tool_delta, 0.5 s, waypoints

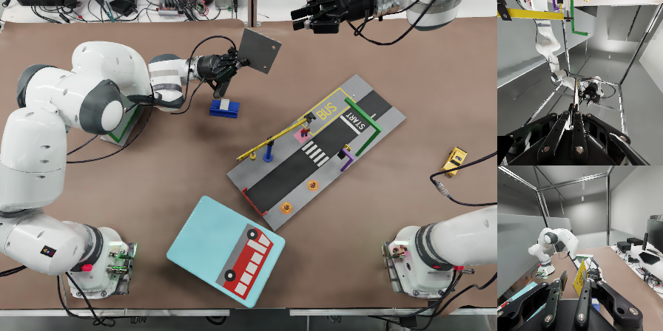R 115 563 585, -96 27 -9, -6 13 99, 34. L -15 721 594, 80 -53 -28, 33 0 94, 3. Camera 1045, -1 94 34, 100 1 0

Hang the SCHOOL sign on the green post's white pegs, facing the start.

R498497499500500500499 L484496508502498500497
